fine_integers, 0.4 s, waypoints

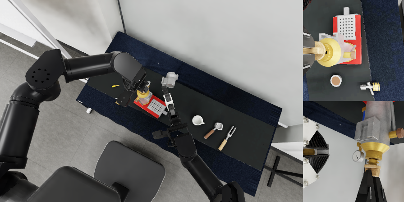R 589 1 213, 73 63 -26, 11 27 96, 12. L 519 101 252, 15 -2 -99, 13 99 -1, 12. Camera 273 -83 1174, 22 12 -97, 45 -89 -1
58866,64,21291,7532,19815,14272,1228,51861,10140,25231,1922,29878,-221,1195

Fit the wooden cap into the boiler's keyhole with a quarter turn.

58863,83,21310,7539,19827,14263,0,51836,10418,24862,1944,29880,-204,0
